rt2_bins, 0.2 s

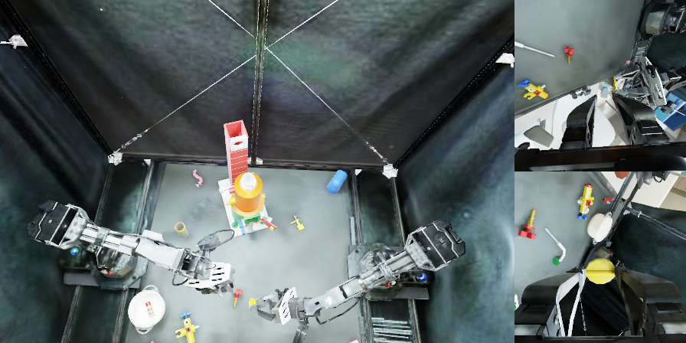R -145 -27 220, -8 88 -47, -46 39 80, 32. L -113 56 260, -18 -56 -81, 7 -83 56, 28. Camera -207 7 1226, 44 -2 -90, 4 -100 4

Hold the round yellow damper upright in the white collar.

0 128 129 129 130 126 131 255 122 121 133 132 138 133 143
